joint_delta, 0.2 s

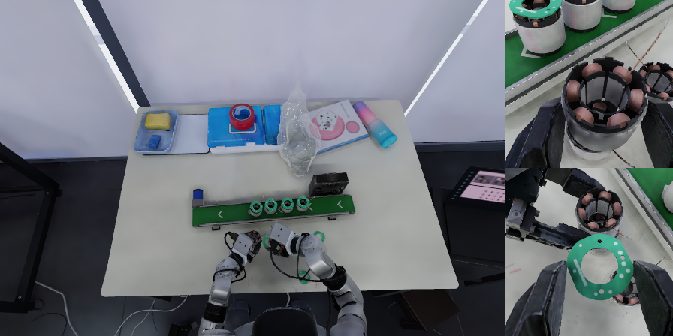R joints -40 -22 25 -23 3 78 49, 284 7 124, 27 66 -71, 91 -41 -3, 42. L joints -5 13 -10 -18 -1 38 -26, 310 63 69, 73 -51 -45, -57 -82 2, 44. Camera 51 51 1084, 46 1 -89, 0 -100 -2

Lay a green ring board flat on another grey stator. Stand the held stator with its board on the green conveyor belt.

R492502499503497495497490 L498501502496499494500489
